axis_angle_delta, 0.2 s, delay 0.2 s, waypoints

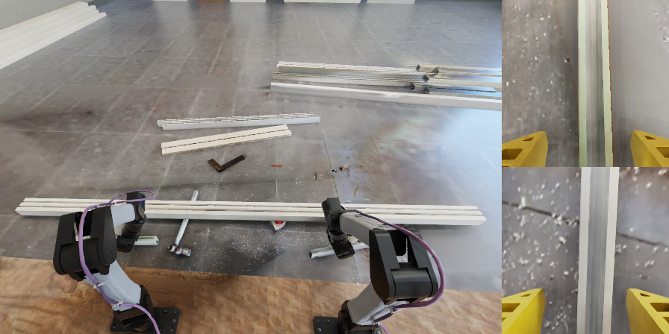R 266 -346 13, 10 -36 -93, -96 -26 0, 52. L 250 483 12, -4 56 -83, 100 5 -2, 51. Camera -123 -26 845, 69 4 -73, 5 -100 0

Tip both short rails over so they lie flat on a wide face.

right position: -0.8 0.0 0.2; rotation: -0.09 -0.05 -0.99 1.3; gripper: 5.1
left position: 0.4 0.1 0.2; rotation: -0.72 -0.67 -0.17 0.7; gripper: 5.0
